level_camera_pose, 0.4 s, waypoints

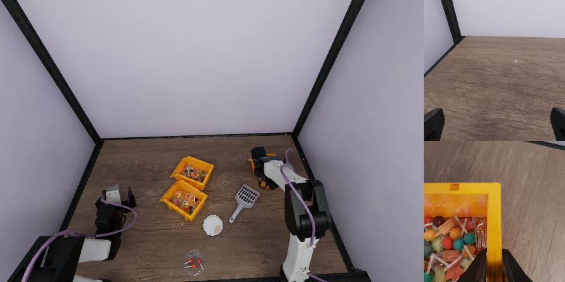R 315 804 476, 60 77 23, 34 2 -94, 10. L -383 775 395, -26 23 94, 97 5 25, 87. Camera 873, 1 75 66, 100 -1 0
R579701369560577523534502406010 L404694349474523594597505525087

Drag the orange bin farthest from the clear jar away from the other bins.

R585699347565576497497499400000 L404694349474523594597505526088
